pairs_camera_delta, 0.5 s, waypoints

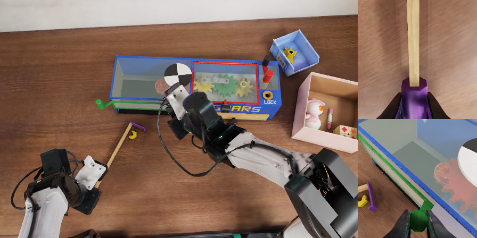R -21 -28 831, -55 -34 76, 74 -63 25, 16. L -252 222 839, 6 30 95, 91 38 -18, 20. Camera 885, -1 -37 -93

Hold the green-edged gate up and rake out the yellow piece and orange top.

R: position x=+0 y=+0 z=+0 rotation rx=+0.0 ry=+0.3 rz=+0.1 grip=-5 | L: position x=+4 y=-27 z=-2 rotation rx=+3.7 ry=-1.6 rz=-2.4 grip=-12
